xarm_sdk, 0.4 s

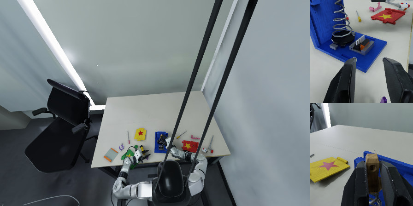R 372 -4 132, 88 47 0, 47 -88 -1, 12. L 262 115 83, 39 -90 -18, -92 -40 0, 28. Camera -77 75 1094, 65 -4 -76, -9 -100 -2
right.set_servo_cartesian([372.2, -4.2, 132.1, -72.1, -89.7, -79.9])
right.set_gripper_position(120)
left.set_servo_cartesian([262.2, 115.5, 82.6, 179.4, -79.8, -66.0])
left.set_gripper_position(286)

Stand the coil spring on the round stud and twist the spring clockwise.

right.set_servo_cartesian([372.0, -3.8, 125.2, 35.8, -89.6, -187.2])
right.set_gripper_position(0)
left.set_servo_cartesian([262.0, 115.2, 82.7, 179.2, -79.8, -65.9])
left.set_gripper_position(274)
